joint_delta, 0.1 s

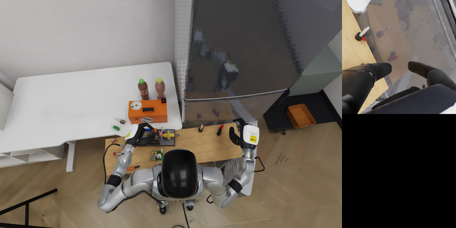R joints 25 -16 -52 -20 -24 -27 21, 283 -313 222, 77 39 -51, 64 -35 69, 28, tips -19 102 187, -19 143 196, -18 101 111, -38 101 107, -57 105 101. L joints 34 55 -1 -29 -10 -4 4, 285 118 165, 30 -90 -33, 95 27 14, 16, tips 10 104 188, 12 136 192, 12 102 112, 31 108 109, 50 113 101. Camera -112 24 1120, 46 -1 -89, -3 -100 -1

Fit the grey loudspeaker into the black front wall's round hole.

R500500500500500501500507t500501500i500500500r500500500 L491475471533527475511484t500500500i500500500
